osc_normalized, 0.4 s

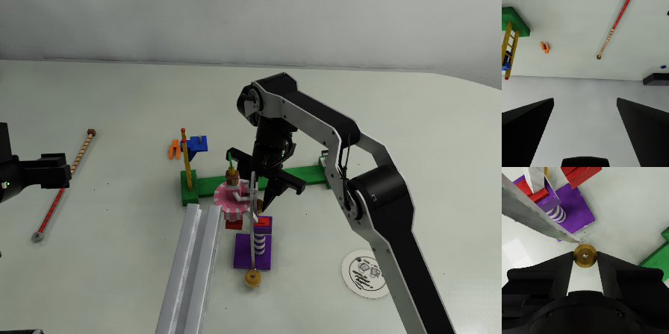R 353 -12 68, -27 14 -95, 48 88 -1, 30. L 259 325 259, 81 10 -58, -13 99 -1, 75. Camera -122 -37 708, 66 5 -75, 8 -100 0

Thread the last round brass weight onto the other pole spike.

[0.005, 0.006, 0.000, 0.000, 0.000, 0.000, 1.00, 0.000, 0.000, 0.000, 0.000, 0.000, 0.000, -0.74]
